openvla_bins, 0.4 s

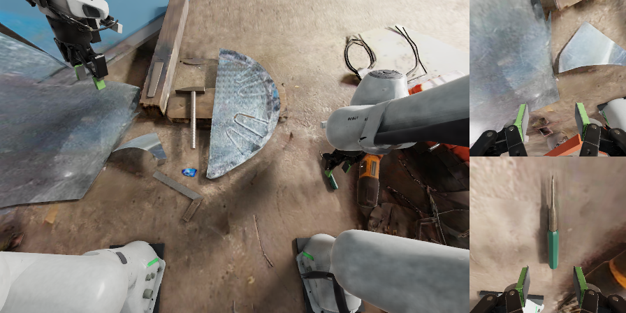R 350 49 685, 6 66 75, 98 -20 9, 59. L -412 -217 573, -18 63 75, 87 45 -17, 64. Camera 710, 2 -38 -93

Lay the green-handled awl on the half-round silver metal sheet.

129 138 152 128 127 125 170 176 193 135 128 128 128 187
